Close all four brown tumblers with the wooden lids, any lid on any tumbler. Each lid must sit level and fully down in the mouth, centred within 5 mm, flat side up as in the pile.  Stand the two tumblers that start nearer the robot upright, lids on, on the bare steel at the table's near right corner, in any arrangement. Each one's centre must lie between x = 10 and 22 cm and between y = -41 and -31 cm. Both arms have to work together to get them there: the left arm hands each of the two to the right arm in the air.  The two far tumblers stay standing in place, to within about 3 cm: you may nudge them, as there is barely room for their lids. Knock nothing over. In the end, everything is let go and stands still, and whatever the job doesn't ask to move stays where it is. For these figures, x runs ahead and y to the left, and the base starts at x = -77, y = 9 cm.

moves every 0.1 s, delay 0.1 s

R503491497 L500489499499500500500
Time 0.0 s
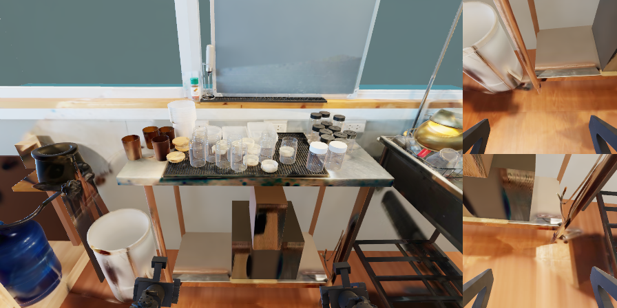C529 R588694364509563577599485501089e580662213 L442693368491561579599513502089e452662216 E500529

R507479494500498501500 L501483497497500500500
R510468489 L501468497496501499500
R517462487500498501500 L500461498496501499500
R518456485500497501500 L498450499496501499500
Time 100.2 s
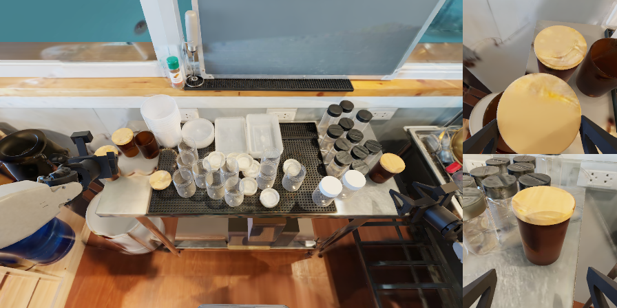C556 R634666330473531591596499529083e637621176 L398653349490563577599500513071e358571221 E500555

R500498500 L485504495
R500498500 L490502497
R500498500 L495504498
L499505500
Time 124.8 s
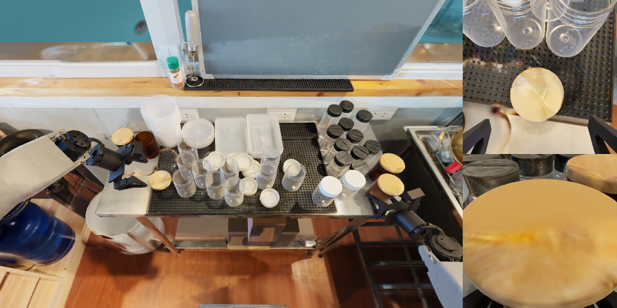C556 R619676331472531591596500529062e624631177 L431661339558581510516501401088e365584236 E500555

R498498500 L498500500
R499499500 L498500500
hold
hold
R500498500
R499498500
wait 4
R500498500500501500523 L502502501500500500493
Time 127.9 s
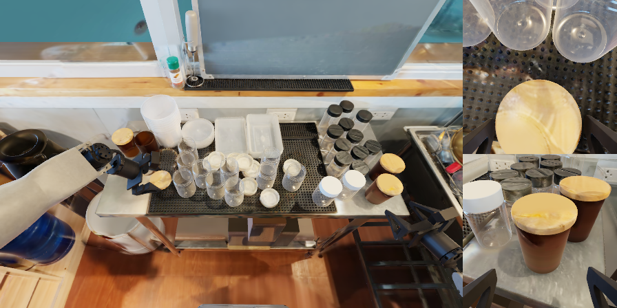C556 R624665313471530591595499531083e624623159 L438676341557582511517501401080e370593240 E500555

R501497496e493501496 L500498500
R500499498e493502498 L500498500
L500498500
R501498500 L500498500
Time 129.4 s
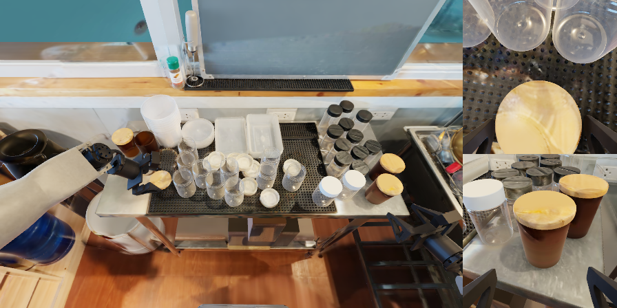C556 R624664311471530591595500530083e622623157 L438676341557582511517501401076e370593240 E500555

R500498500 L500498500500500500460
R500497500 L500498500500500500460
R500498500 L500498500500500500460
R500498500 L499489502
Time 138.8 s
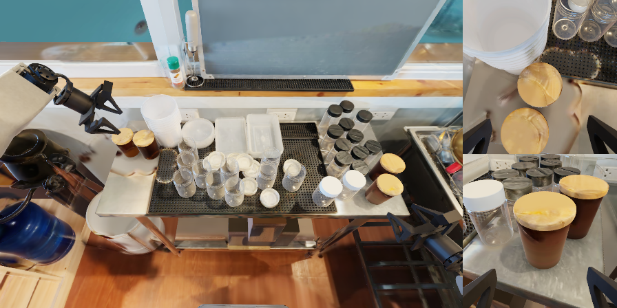C556 R624664311471530591595500530083e622623157 L411636372557582510518500402086e374585258 E500555

L500497500
L500497500
R500498500 L500497500
L500498500
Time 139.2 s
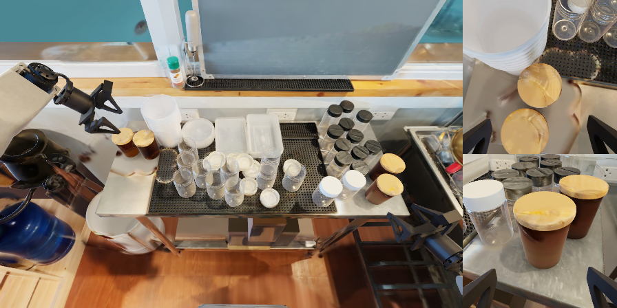C556 R624664311471530591595500530083e622623157 L411636372557582510518500402086e374585258 E500555

hold
R500498500
R500498500
R500498500
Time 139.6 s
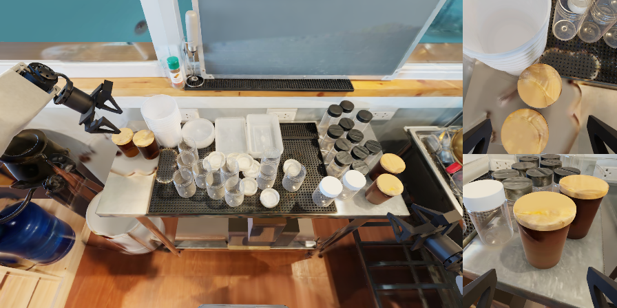C556 R624664311471530591595500530083e622623157 L411636372557582510518500402086e374585258 E500555

hold
R500498500
R500498500
R500498500
hold
R500498500 L499498500
R500498500
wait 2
R500498500
hold
R500498500
hold
R500498500
done
